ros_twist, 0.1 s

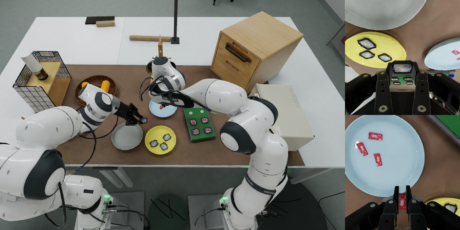R 505 20 110, 2 -1 -100, -68 -73 -1, 13. L 393 151 118, 1 -64 -76, 100 3 -1, 37. Camera -156 -12 1037, 53 -2 -85, -1 -100 2

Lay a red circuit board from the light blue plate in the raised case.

right_twist: {linear: {x: -0.112, y: 0.070, z: 0.054}, angular: {x: -0.01, y: 0.01, z: -0.67}}
right_gripper: {position: 0.000}
left_twist: {linear: {x: 0.000, y: 0.000, z: 0.000}, angular: {x: 0.00, y: 0.00, z: 0.00}}
left_gripper: {position: 0.000}
